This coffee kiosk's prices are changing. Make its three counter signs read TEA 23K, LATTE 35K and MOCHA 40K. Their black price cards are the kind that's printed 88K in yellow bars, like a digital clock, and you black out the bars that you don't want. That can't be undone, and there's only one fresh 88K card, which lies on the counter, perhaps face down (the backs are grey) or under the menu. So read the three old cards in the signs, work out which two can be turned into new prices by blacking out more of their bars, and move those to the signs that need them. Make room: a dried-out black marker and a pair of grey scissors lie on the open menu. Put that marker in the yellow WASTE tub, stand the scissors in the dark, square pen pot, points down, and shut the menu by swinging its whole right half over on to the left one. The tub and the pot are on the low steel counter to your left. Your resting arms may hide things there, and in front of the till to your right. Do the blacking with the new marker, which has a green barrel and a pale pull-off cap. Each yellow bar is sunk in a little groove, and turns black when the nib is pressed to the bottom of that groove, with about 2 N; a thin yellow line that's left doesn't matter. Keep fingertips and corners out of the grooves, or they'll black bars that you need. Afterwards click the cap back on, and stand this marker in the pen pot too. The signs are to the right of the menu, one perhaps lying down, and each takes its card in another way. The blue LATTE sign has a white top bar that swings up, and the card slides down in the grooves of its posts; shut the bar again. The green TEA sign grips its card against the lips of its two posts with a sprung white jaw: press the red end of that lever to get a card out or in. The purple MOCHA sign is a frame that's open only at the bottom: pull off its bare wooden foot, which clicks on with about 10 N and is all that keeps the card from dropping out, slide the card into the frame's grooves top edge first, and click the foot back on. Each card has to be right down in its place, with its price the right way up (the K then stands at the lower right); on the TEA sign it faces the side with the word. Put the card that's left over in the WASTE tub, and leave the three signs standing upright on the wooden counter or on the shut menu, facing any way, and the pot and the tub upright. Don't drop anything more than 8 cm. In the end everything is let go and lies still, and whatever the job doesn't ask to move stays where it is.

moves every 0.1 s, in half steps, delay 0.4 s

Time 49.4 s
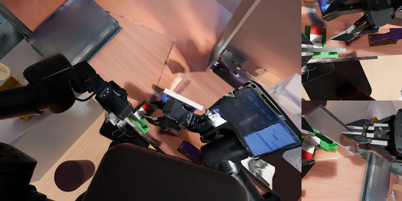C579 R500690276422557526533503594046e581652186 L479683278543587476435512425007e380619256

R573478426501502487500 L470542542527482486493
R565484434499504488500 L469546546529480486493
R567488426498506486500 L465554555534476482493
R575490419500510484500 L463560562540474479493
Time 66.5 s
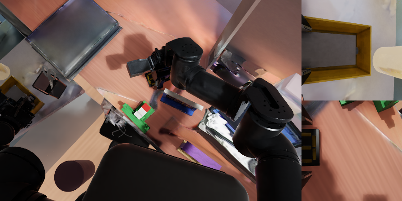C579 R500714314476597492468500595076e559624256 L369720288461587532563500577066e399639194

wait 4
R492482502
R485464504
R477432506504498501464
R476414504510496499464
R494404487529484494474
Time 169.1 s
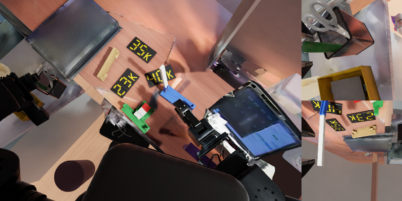C579 R519661279445527579481404519038e617618193 L386692307472585545415500448048e367582244

L628514566484482496500
L625516569487482491500
L613516562489484491500
L606514560493486490500e575566560
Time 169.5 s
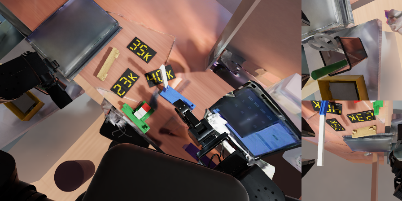C579 R519661279445527579481404519038e617618193 L403689313459588524426483435077e372592255

L605516558492486488500e579560553
L611522554489486484500
L614522560491488484500
L616520566495488481500
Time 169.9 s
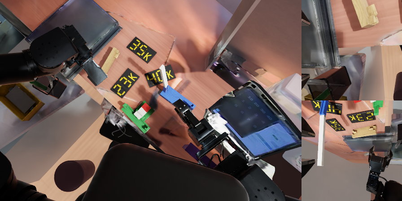C579 R519661279445527579481404519038e617618193 L427692325461592510433479429077e386607273

L616520567497492474500
L614520568500494471500
L603518565502496470500
L595518557502498470500
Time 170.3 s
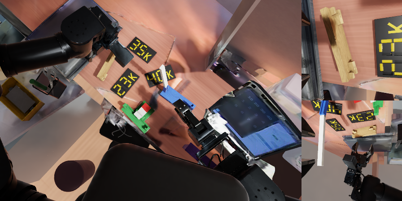C579 R519661279445527579481404519038e617618193 L449696336471596500438481424077e403617283

L564514543502498479500
L540508526501498487500
L518504512
L507500504
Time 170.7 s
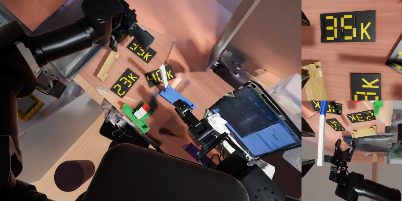C579 R519661279445527579481404519038e617618193 L472701349492600499437494422077e419621289

hold
hold
L508516498
L513532494
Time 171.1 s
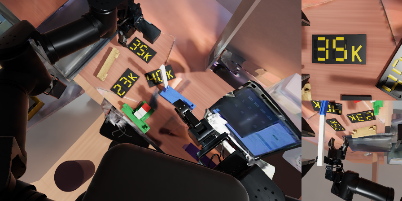C579 R519661279445527579481404519038e617618193 L479702353500600500438500422077e426622290

L512546490
L508550490
L502546493
L501544496
L497526497
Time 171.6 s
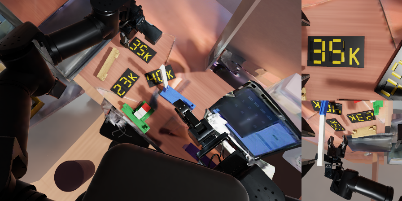C579 R519661279445527579481404519038e617618193 L480706353501600500438501422077e428623290

L497510497
hold
hold
L500502500502500501460
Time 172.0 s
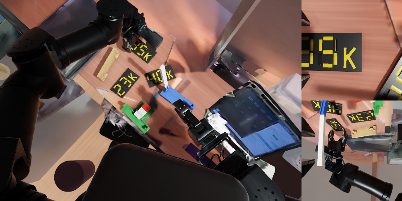C579 R519661279445527579481404519038e617618193 L481714352500600500438500422077e433626289

L500502500502500501460
L501502498500500500460
L499502498500500500460
L499502498500500500460
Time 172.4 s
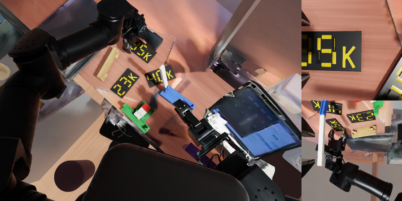C579 R519661279445527579481404519038e617618193 L481715352500600500438500422072e433626289

L499502498500500500460
hold
hold
hold
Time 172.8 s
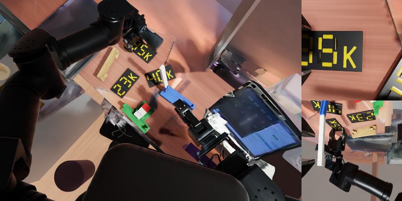C579 R519661279445527579481404519038e617617193 L481715352500600501438500422062e433626289

hold
R512486513498492494500 L499480496
R523474525496484487500 L499458496
R548452539499470473500 L499430465496504487490
R558442538496456464500 L498414432493506473490
R560450529500460463500 L488416404491508467490
R544464511503466466500 L492420390490510463490
R528486480497464468500 L503422385496514462490
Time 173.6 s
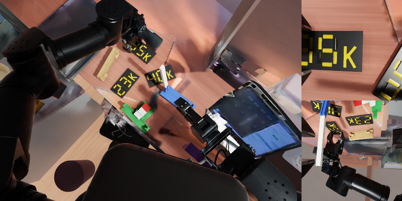C579 R521659279438534571473406522038e619612193 L481710349501600499438500422062e427625288

R523492471495460468500 L512422387502516462490
R523494469495458466500 L529426388508518462490
R521492469497458466500 L537430394515518463490e431472444
R516490481499470475500 L539442410516518469490e450480456
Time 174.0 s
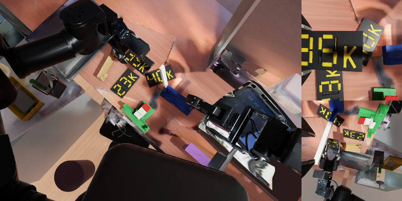C579 R528653279430553548446417513038e623599195 L480694330524597491434510425062e403622280

R509490493500482485500 L534454428514514475490
R504494499500492494500 L547452431520516474490
R501496504e499508504 L562444423527520470490
R503498503e498510501 L586448422535528470490
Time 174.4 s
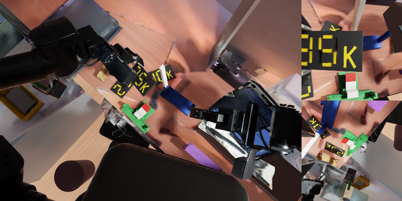C579 R532654271434571525427432498038e623595199 L486680308548587494432533435062e387616269

L605454429544532471490
L613470452546532479490
L611482475546530485490
L583490494533520491490
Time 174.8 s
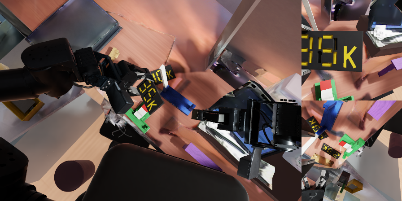C579 R533652270436574521424435494038e623595202 L497670294564577501433557451062e383615265

L553494498522512496490e541538507
L524494504512506499490e521522500
L509494502
L502496508
